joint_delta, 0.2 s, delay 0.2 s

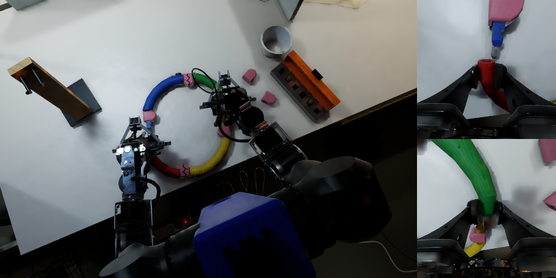R joints 16 6 -13 69 13 -25 -67, 300 -144 20, 18 -6 -98, -26 -97 1, 30. L joints -11 -13 23 75 -17 2 63, 290 139 20, 26 -7 -96, -27 -96 0, 30. Camera 93 12 919, 14 -6 -99, -41 -91 0

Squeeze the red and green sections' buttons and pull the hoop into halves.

R515493503487505498496470 L535491495533496505499470
